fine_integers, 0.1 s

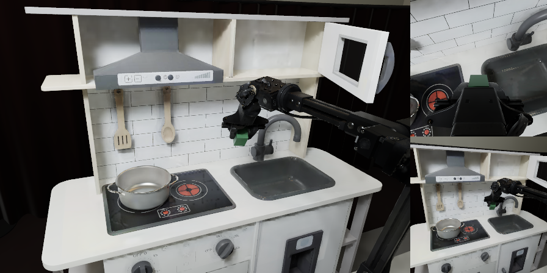R 354 -3 141, 58 -14 -80, -30 -95 -5, 26. Camera -188 335 385, 84 -39 -37, -41 -91 3
35416,-311,14117,28965,-4746,9778,2563

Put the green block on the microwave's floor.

34020,-3451,20204,27781,-3987,13278,0
